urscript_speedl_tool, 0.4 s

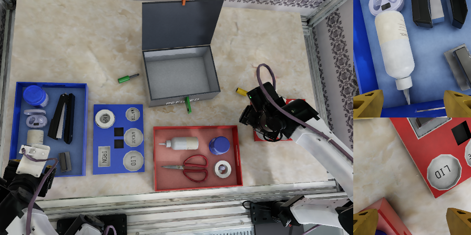R 411 758 161, 23 96 16, 88 -14 -46, 65. L -251 782 20, -9 87 48, 96 20 -20, 56. Camera 860, 18 96 22, 98 -19 0

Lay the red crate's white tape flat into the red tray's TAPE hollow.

speedl(in_tool([-0.111, -0.032, -0.034, 0.11, -0.06, -0.69]), a=5) # right
rq_move(75) # right
speedl(in_tool([-0.017, -0.010, 0.028, 0.16, 0.11, -0.37]), a=5) # left
rq_move(105) # left
